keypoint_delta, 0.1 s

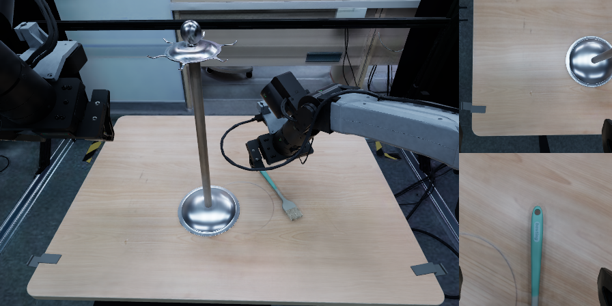R 91 471 503, -23 87 44, 91 3 41, 97. L -228 248 322, 1 88 48, 100 0 -3, 98. Camera 557, -1 67 74, 100 2 0

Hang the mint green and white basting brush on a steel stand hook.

R496503500497502499507501500 L500500500
